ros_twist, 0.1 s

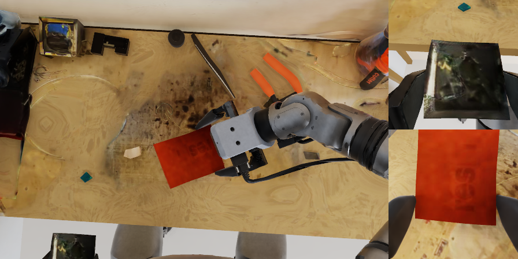R 174 -18 27, -30 74 -60, 93 37 -1, 75. L -2 201 31, 80 -6 -59, -5 -100 4, 70. Camera 158 -1 699, 7 1 -100, 0 -100 -1

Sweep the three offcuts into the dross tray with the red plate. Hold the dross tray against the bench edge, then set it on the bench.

right_twist: {linear: {x: -0.006, y: -0.003, z: -0.058}, angular: {x: 0.03, y: 0.05, z: -0.01}}
right_gripper: {position: 0.034}
left_twist: {linear: {x: 0.000, y: 0.000, z: 0.000}, angular: {x: 0.00, y: 0.00, z: 0.00}}
left_gripper: {position: 0.029}
